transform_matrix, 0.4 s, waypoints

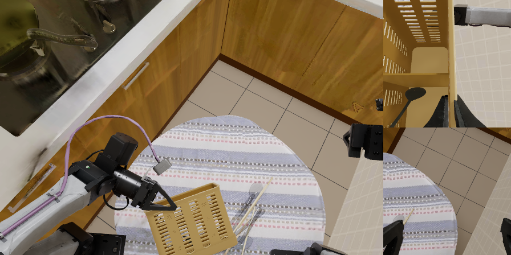R 271 -363 302, 46 -2 -89, -2 -100 2, 90. L 112 68 182, -34 -91 -24, -29 -14 95, 4. Camera 31 13 854, 40 3 -92, 7 -100 0
right matrix: 0.889 -0.016 0.457 0.271 -0.006 -1.000 -0.023 -0.363 0.458 0.017 -0.889 0.302; gripper: 0.090
left matrix: 0.894 -0.287 -0.344 0.112 -0.395 -0.143 -0.907 0.068 0.212 0.947 -0.241 0.182; gripper: 0.004

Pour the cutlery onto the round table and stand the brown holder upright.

right matrix: 0.889 -0.016 0.458 0.271 -0.006 -1.000 -0.023 -0.363 0.458 0.017 -0.889 0.302
left matrix: 0.892 -0.278 -0.356 0.111 -0.403 -0.137 -0.905 0.068 0.202 0.951 -0.234 0.184; gripper: 0.000
